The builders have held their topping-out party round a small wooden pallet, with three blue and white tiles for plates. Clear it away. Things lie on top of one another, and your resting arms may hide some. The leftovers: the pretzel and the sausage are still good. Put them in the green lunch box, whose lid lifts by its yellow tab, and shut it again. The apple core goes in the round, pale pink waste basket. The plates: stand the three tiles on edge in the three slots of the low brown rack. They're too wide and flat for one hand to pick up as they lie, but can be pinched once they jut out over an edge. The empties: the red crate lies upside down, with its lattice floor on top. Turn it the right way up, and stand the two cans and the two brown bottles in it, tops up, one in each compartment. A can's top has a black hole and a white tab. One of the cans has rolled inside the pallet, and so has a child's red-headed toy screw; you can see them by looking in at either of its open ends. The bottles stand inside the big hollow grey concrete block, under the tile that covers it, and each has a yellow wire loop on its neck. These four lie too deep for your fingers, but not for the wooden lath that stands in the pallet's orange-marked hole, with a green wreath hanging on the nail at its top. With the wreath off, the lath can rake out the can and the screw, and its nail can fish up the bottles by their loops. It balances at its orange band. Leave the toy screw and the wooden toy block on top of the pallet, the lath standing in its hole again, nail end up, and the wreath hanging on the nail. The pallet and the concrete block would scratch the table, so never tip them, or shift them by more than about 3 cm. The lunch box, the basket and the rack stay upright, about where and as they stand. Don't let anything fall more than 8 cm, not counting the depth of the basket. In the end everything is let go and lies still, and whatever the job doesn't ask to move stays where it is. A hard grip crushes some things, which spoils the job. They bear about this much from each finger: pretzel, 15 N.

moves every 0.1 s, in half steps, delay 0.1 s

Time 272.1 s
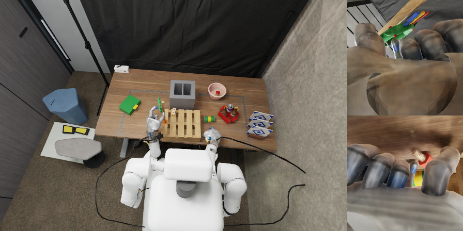C561 R569842400471587540418499442054e573784262 L479763403570468564430484569041e443784273

hold
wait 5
R500500500500500500460
R500500500500500500460
R500500500500500500473
R500500500500500500479
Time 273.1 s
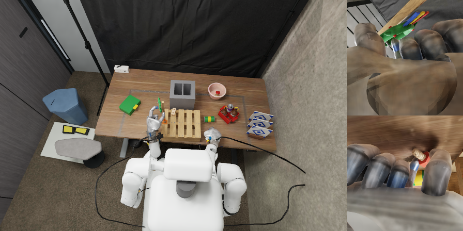C561 R569842400471587540418499442024e573784262 L479763403570468564430484569041e443783273

R500500500500500500479
R500500500500500500479
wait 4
R500480500 L492504492
R500460500 L483506485
R492438506502498500490 L475512479
R483432511502494500490 L471514475
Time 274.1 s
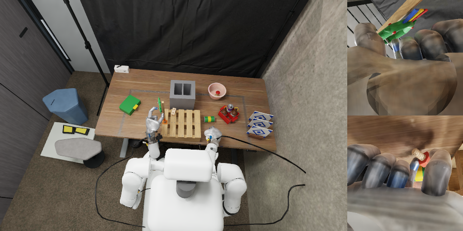C561 R568834400470587540419499442024e574784262 L476764400570468563430483569041e441782271

R479428513502492502490 L469516475e497490476
R471432521504488502490 L465518478e497490478
R463436528504486502490 L459516480
R459438528504484504490 L459516480
R471452521504490502490 L473512485
